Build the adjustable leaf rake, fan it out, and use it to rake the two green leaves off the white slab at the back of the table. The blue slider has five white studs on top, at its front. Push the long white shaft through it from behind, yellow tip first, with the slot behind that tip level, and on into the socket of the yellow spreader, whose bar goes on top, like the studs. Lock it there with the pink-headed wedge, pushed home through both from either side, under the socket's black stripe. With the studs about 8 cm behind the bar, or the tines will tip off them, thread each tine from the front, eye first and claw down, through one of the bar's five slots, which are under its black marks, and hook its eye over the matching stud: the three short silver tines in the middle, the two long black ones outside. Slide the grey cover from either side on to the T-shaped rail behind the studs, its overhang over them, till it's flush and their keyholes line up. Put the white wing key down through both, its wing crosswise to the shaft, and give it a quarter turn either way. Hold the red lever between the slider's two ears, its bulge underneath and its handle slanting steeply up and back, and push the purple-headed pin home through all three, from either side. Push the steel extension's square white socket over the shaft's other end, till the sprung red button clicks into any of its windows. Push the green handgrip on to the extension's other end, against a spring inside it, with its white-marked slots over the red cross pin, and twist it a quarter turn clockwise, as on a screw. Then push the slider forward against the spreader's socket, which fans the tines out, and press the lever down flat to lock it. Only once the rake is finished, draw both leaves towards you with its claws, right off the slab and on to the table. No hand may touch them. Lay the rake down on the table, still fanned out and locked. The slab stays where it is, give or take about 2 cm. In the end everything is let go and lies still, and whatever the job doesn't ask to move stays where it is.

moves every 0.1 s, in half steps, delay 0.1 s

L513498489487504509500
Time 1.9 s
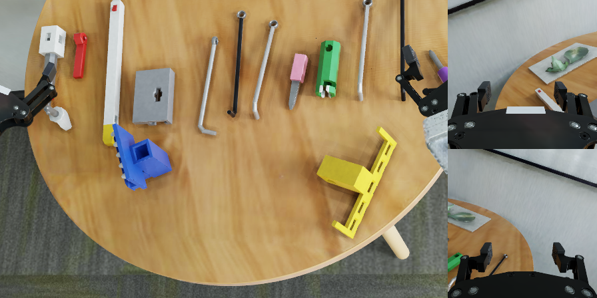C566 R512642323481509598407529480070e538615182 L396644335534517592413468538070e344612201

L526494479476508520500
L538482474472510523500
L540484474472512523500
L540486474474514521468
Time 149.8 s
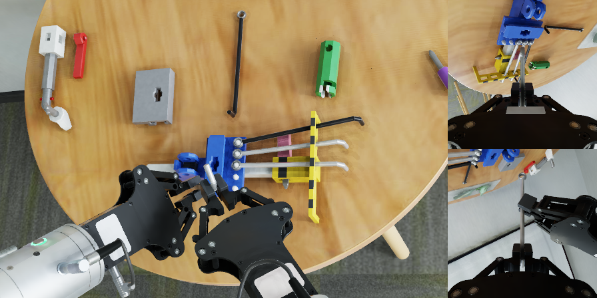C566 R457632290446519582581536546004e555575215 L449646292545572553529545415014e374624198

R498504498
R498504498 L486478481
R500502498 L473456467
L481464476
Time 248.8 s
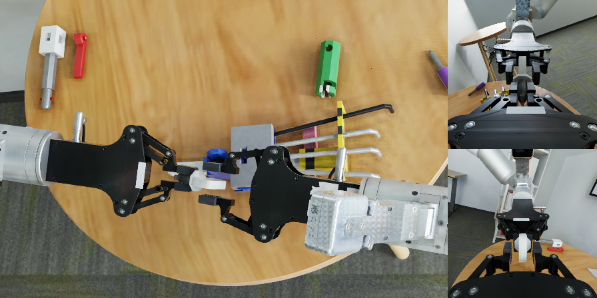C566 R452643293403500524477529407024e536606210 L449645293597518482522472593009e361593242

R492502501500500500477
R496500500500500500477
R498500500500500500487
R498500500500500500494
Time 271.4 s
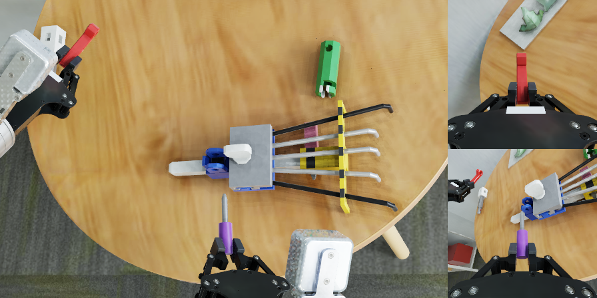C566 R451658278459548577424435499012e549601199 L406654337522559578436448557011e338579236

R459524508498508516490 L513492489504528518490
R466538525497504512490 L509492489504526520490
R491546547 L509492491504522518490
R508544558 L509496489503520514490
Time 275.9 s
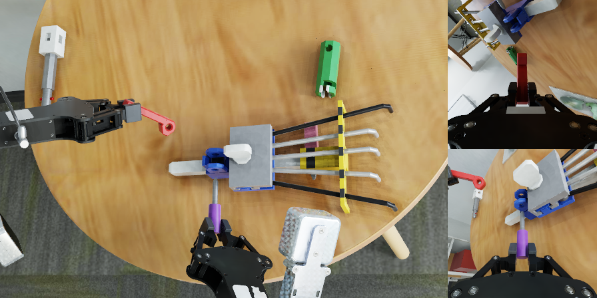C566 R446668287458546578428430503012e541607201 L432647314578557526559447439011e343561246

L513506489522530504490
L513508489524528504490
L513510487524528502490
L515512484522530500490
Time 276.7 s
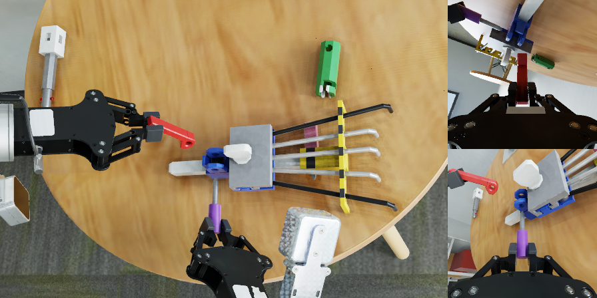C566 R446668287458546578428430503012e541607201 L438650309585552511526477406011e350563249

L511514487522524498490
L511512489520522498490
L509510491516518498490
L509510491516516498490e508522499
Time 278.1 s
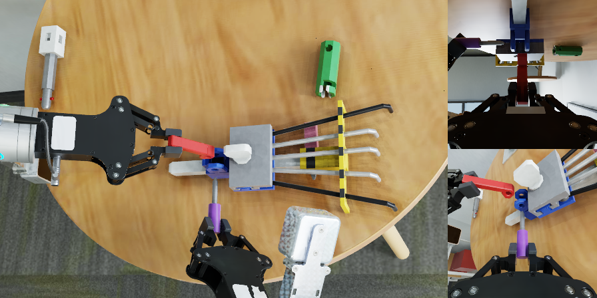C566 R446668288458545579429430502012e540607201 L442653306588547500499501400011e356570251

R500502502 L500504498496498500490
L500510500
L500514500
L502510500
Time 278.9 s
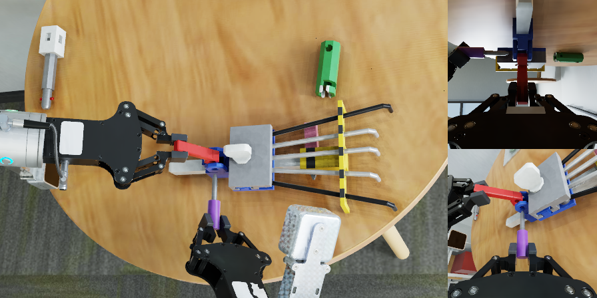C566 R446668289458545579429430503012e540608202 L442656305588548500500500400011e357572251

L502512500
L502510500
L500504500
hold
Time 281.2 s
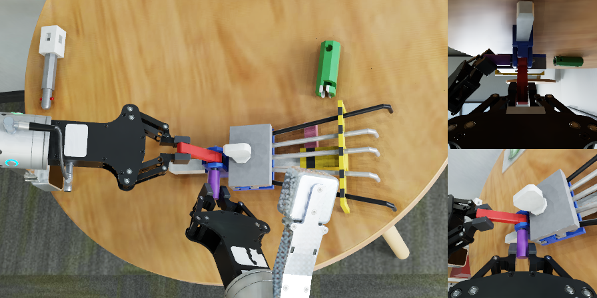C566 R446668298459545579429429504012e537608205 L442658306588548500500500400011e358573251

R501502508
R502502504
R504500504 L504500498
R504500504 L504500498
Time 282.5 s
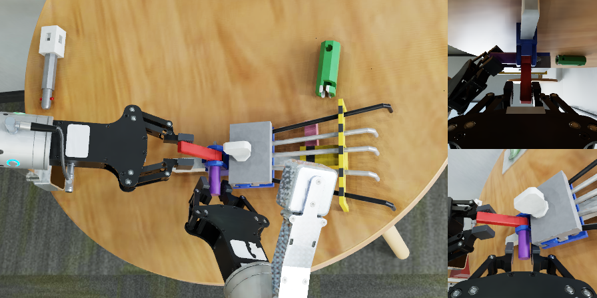C566 R446668299459545579429429503018e537608206 L443658305588547498499499400021e358573250

R507496493 L469484507
R509490485 L445468510
R517478468 L436472520497488508500
R524468455 L444482528493478513500
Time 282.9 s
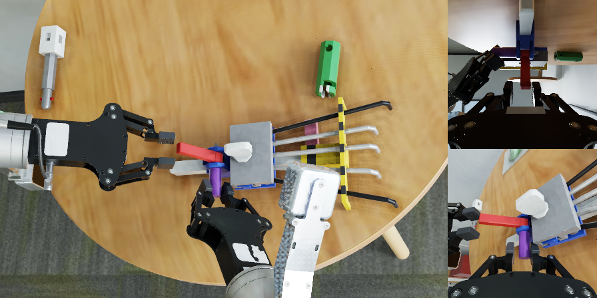C566 R448665296459545579429430503018e539606205 L436654306587549500501498400021e353569249

R515480466 L451490533489472515500
R505494485 L451494535490470517500
R500502496 L451498537490468517500
L451498537489466515500
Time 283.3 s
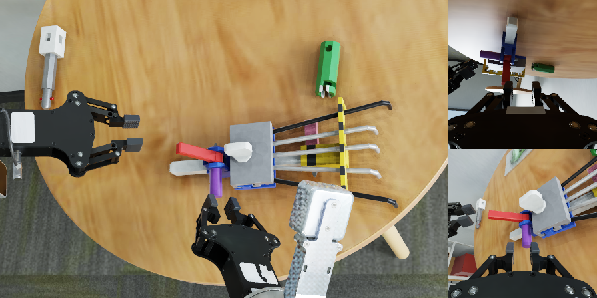C566 R450662292459545579429430503018e543605202 L427653312580558513522491403021e347563247

L453504535489466515509
L453506535491468515509
L451508535491466515507
L449510537491464515500e483498490
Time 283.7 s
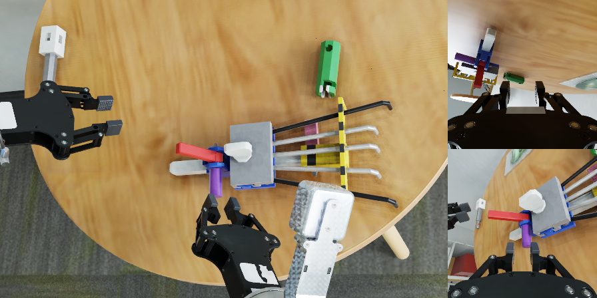C566 R450662292459545579429430503018e543605202 L419654318569568526546487412029e344559246

L451512535491466513500e487504489
L455512537493466511500
L451514535493464511500
L451514533493464511500
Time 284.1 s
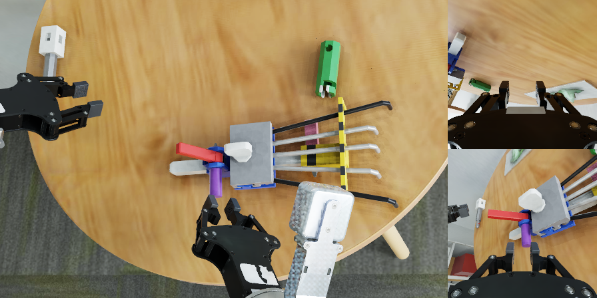C566 R450662292459545579429430503018e543605202 L411656325556574537567487427029e342559245

L451516533495464513500
L451516533495464513500
L455516531495464511500
L453518535497464510500
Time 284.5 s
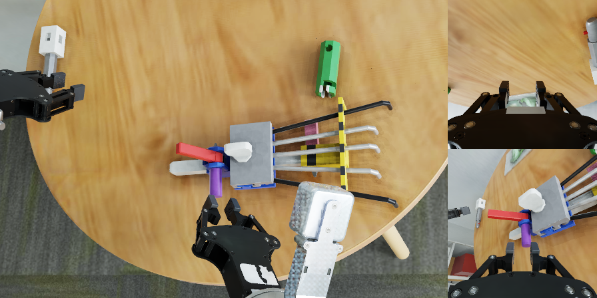C566 R450662292459545579429430503018e543605202 L402659332539580546584489447029e343561245

L451522535499464510500
L451526533499464508500
L455526529499466508500
L460524524499470508500
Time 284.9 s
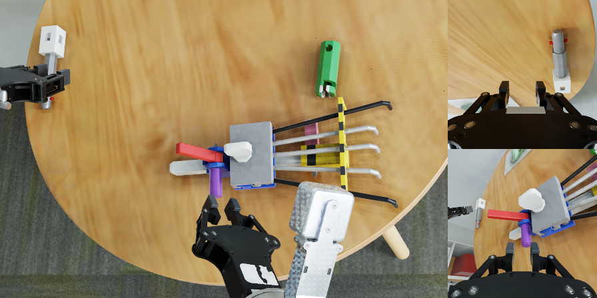C566 R450662292459545579429430503018e543605202 L394664338522582553595494470029e345564246

L466520521499476506500
L477512514500486504500
L477508512500490504500
L477510510500488504500
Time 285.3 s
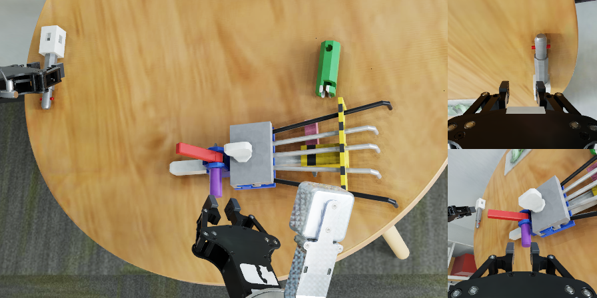C566 R450662292459545579429430503018e543605202 L390667341515583554598495481029e348566248

L477510510500488504500
L481510510500488504500
L479508510500488504500
L481508510500490504500
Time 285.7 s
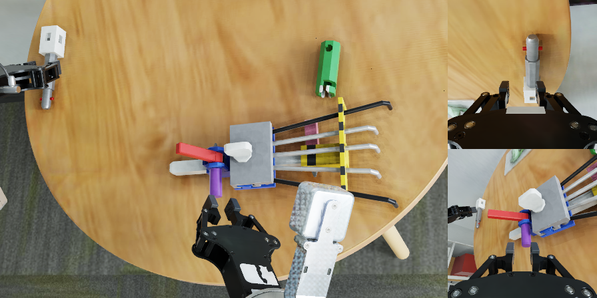C566 R450662292459545579429430503018e543605202 L388668343509583555599497488029e350568248

L479508510500490504500
L483504508502492504500
L486502503
L490502499
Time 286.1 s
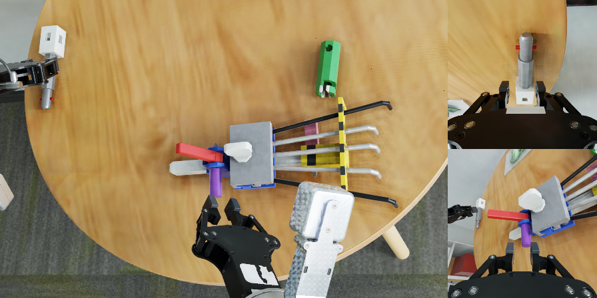C566 R450662292459545579429430503018e543605202 L386669344506582557600498492029e351569249

L490502501
L488500501
L488500501
L490500501
L490500501
L488500501
L492500501
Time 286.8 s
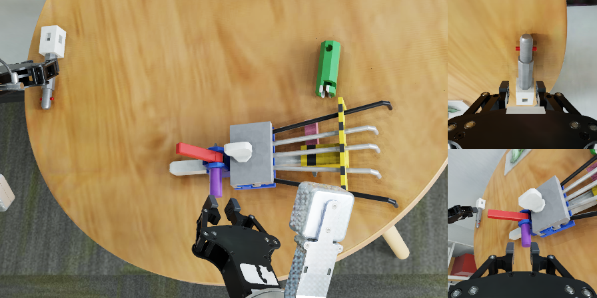C566 R450662292459545579429430503018e543605202 L386670344506582557600498493029e351569249

L492500501
L492500501
L492500501
L492500501
L494500501
L496500500
hold
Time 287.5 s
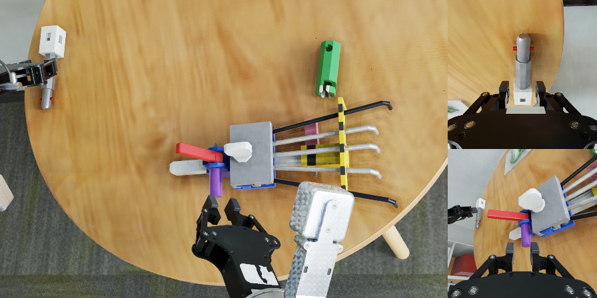C566 R450662292459545579429430503018e543605202 L386669344505582557600499493029e352570249

hold
L499510506
L499520510
L503524510
L503516506
L503512506
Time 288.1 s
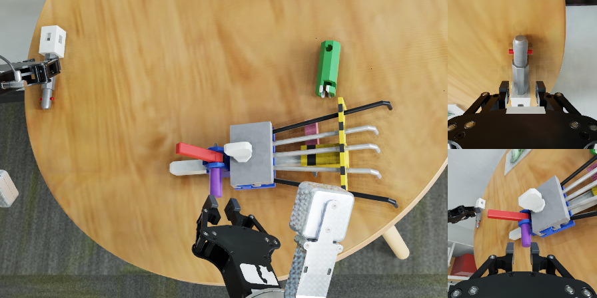C566 R450662292459545579429430503018e543605202 L385673346505582557600499493029e354572249

L505512506
L505516506
L502512504
L502512504498502500495
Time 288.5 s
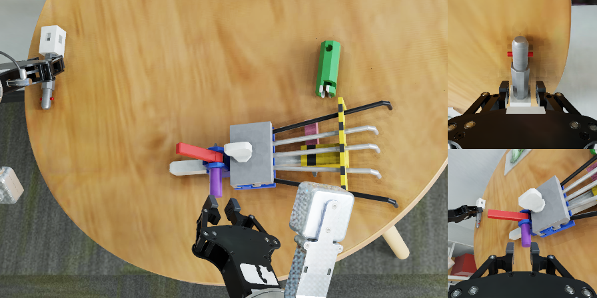C566 R450662292459545579429430503018e543605202 L385675347505582557600499493029e357573250

L502512504498502500495
L504508502500502500472
L502504500500502500474
L502502500500500500485
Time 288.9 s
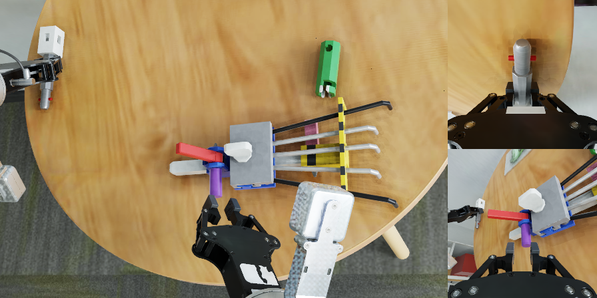C566 R450662292459545579429430503018e543605202 L385676348505582556600499492016e359574250

L502502500500500500485
L504502500500500500485
L504502498
L504502498
L504502498
L504502498
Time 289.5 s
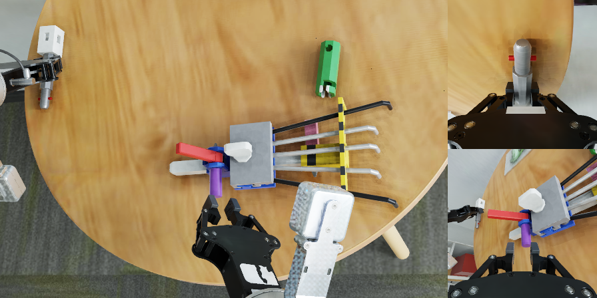C566 R450662292459545579429430503018e543605202 L385676348505582557600499493016e358574250

L504502498
L504502498
hold
L502466498
L502432498
L499438510
L501470510
L500496502
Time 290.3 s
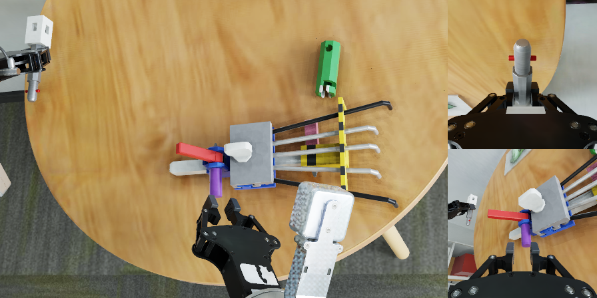C566 R450662292459545579429430503018e543604202 L386668347505583556600499492016e354569250

L496496504
L496496504
L496496504
L496496504
L496496504
R519498506493500487500 L509492489496516502490
R537498510485498473500 L522488474493532507490
R544484520485496469500 L525484469493536507490
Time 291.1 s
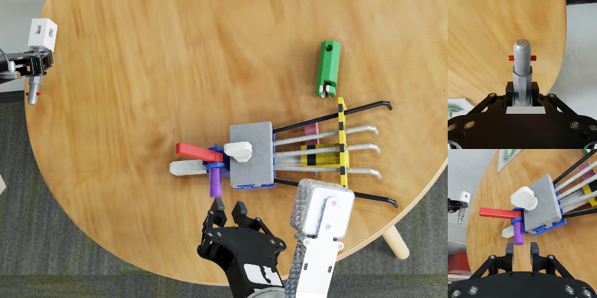C566 R454664292464554576422437508018e544602204 L388667345510584553598501481016e353567250

R546484522485496467500 L527486467493536507490
R544484522485494467500 L525490467493538507490
R544484522485492469500 L525492467492538505490
R544482522483492472500 L525496467494536505490
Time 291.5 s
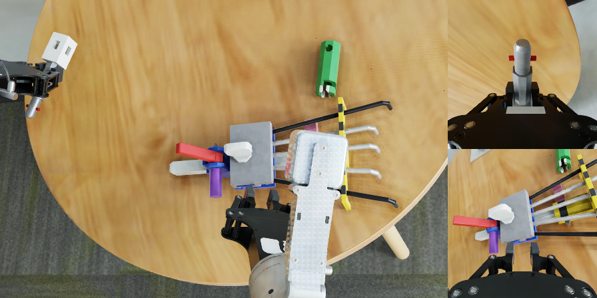C566 R463663294475571566410459511018e546595210 L394666337520588544589502455016e352562250

R547484523481492472500 L525498467496538504490
R547484525481492472500 L527502465496538502490
R545484526481490472500 L525504467496538502490
R543486526481490474500e485480534 L527506467496538502490
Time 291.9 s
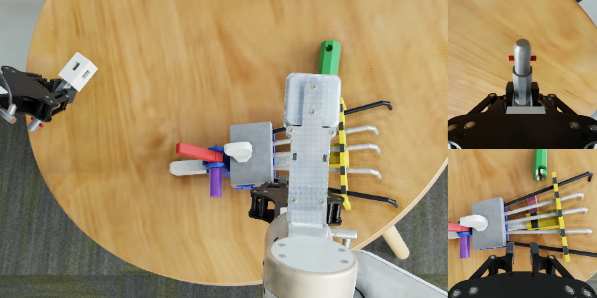C566 R473662296488585551403480510018e546589217 L399666330528590534574502433016e352559251

R545486526479490474500e481480534 L529504467496538500490
R544488522478488476500 L529504467498540500490
R545486526478488476500 L525506469500540500490e500508500
R526490520488494485500 L527508467500538498490e498514498
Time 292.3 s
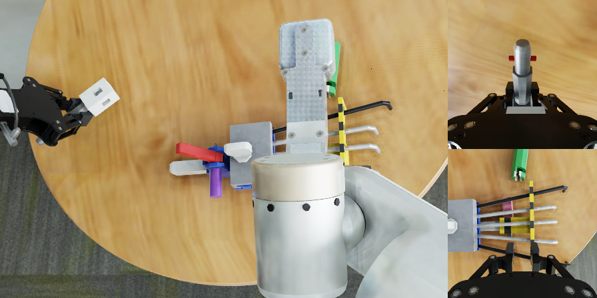C566 R482661299500594535400499503018e543585223 L405668323536590523551502414016e353559251

R505492514 L529508467498536496490
L527512467500538496490
Re503484508 L527516467502538496490
Re503482508 L523522466500534496490
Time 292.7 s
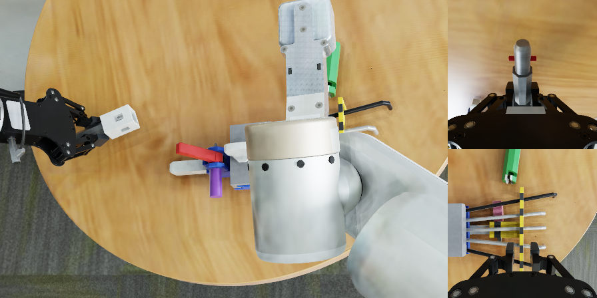C566 R483661300502594534400501502018e541583225 L411670316544589512526500403016e354561252

R500496504 L521520472500530496490e506528499
L516516478500524498490e504528498
L513508491500510496490
L509506493502510496490
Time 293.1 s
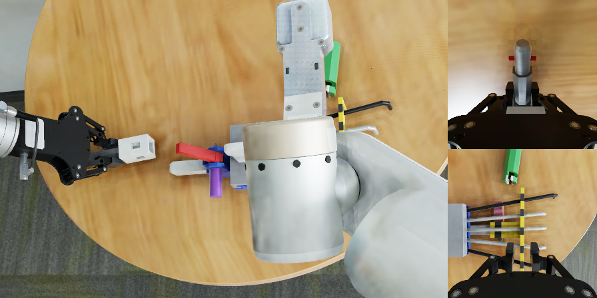C566 R483660301502594535400501502018e541582226 L414673311547588504510499401016e356565252

L511506489502512496490
L511508487500512498490
Re502486504 L509508489500512498490
Re503484506 L509508489500512498490
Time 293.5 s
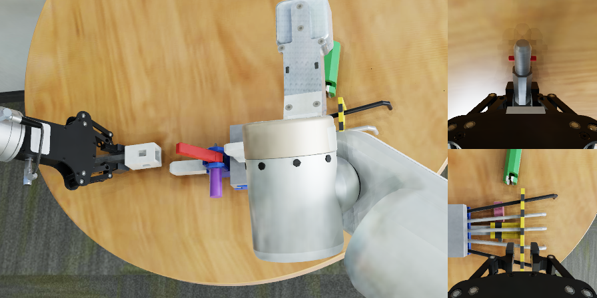C566 R483661301501594534400501502018e541581227 L416674309549587501502500400016e357566252

R504498502 L507510489500512498490
L507508491502510498490
L504504496
hold
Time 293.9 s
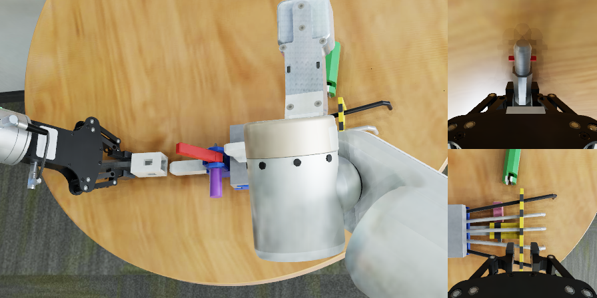C566 R483660301502594535400501502018e542580227 L417676308550586498496500400016e358567252

hold
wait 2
R498512502
R498524504
R500528504
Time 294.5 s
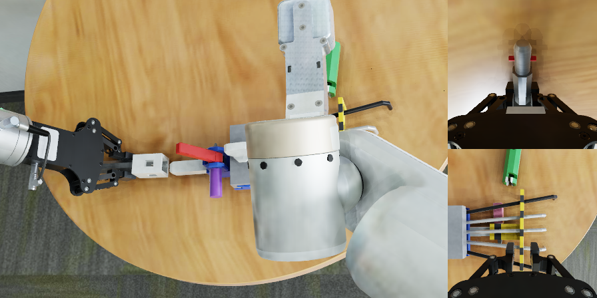C566 R483662302502594535400501502018e541580227 L417676308550586498495501400016e358567252

R498522502
R498516502
R498516502
R498518504
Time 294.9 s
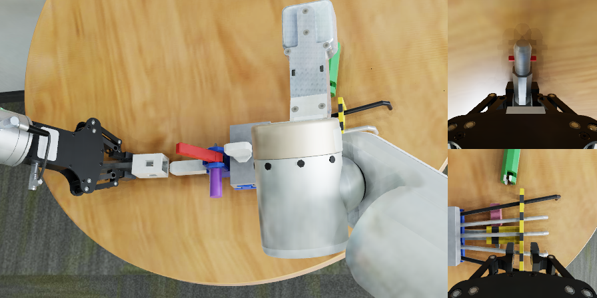C566 R483665302502594535400501502018e540581228 L417676308550586498495501400016e358567252

R498516504
R498512502
R500512502
R498508500500500500482
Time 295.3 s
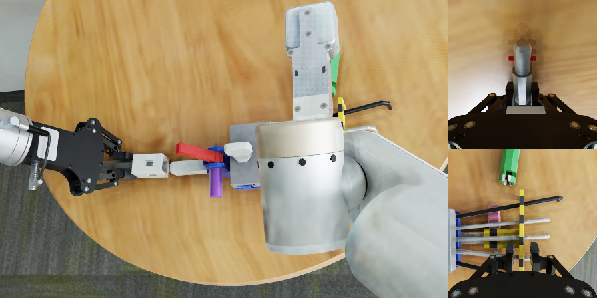C566 R483668303502594535400501502018e539582228 L417676308550586498495501400016e358567252

R498506498500500500482
R498502498500500500491
hold
R498502498
